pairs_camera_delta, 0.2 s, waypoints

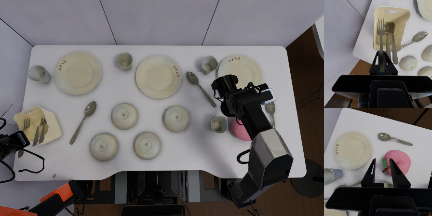R 330 -11 741, 66 -4 75, 30 93 -21, 34. L -474 110 673, -17 -5 98, 88 -46 13, 12. Camera 850, 2 -23 -97

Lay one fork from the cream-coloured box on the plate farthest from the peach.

R: position x=+0 y=+0 z=+0 rotation rx=+0.1 ry=+0.0 rz=+0.0 grip=+1 | L: position x=+8 y=+7 z=-28 rotation rx=+9.0 ry=-4.6 rz=+1.3 grip=-12
